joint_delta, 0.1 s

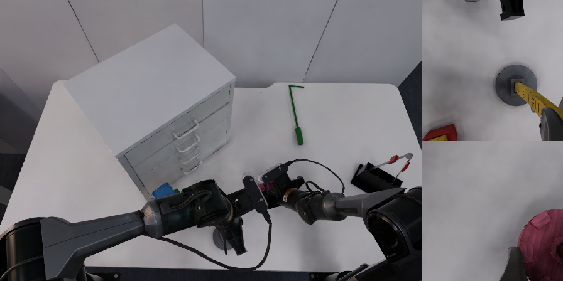R joints 25 99 -22 -1 -18 -6, 275 -165 57, 48 30 -82, 52 -85 0, 55. L joints -68 96 -74 2 56 -1, 144 -40 217, 11 -25 -96, -93 -38 -1, 7. Camera -11 6 892, 48 0 -88, -1 -100 -1

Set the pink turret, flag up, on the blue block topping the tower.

R497495497483503515490 L499534459498562501493
